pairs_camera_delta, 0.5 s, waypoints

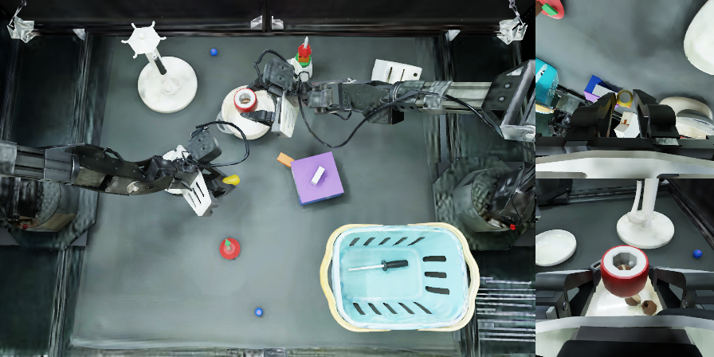R -41 -160 799, -87 -5 48, 17 -96 21, 49. L -87 8 795, 71 3 71, -47 -73 50, 21. Camera 850, 0 -21 -98

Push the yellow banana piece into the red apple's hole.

R: position x=+0 y=+1 z=-1 rotation rx=+0.1 ry=-0.2 rz=+0.0 grip=-42 | L: position x=-2 y=-18 z=-31 rotation rx=-27.0 ry=-9.0 rz=-13.4 grip=-21
